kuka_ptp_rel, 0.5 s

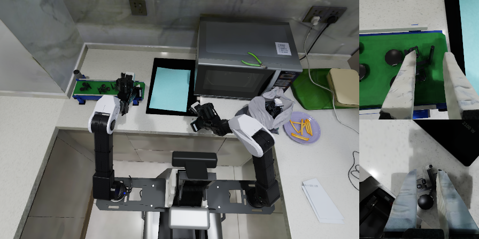R joints 38 124 -59 -16 0 1, 366 -31 59, 51 41 -76, 62 -78 -1, 23. L joints -5 131 -65 -33 -3 -2, 535 294 109, 85 -8 -51, -10 -100 0, 28. Camera -105 49 970, 46 0 -89, 3 -100 2

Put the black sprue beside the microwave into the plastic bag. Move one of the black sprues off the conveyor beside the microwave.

R: PTP_REL {A1 0.10, A2 2.38, A3 -3.04, A4 0.69, A5 -0.06, A6 0.08}
R: GRIP(24.5)
L: PTP_REL {A1 0.02, A2 2.18, A3 -1.97, A4 -0.19, A5 -0.02, A6 0.01}
L: GRIP(26.8)
